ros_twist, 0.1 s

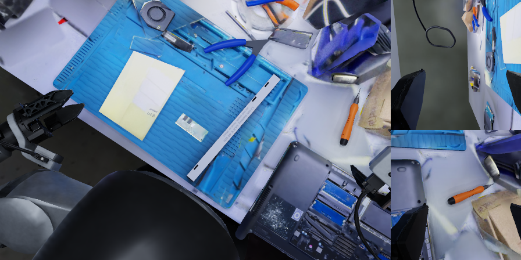R 321 -211 130, 39 57 -73, 92 -16 36, 79. L 111 269 129, 91 -42 -7, -6 4 -100, 79. Camera 104 9 752, 13 9 -99, 55 -83 0

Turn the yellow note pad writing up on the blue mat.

finished: true
